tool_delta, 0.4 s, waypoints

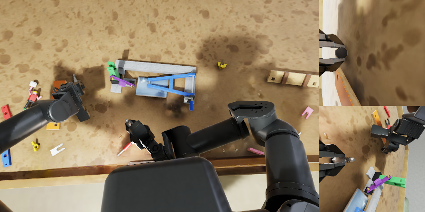R -123 787 172, -59 51 62, 72 0 69, 12. L -399 827 374, -27 73 63, -92 -1 -39, 24. Camera 848, 0 95 31, 100 0 0

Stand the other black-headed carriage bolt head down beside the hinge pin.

R494500505500500500488 L501501500500500500486
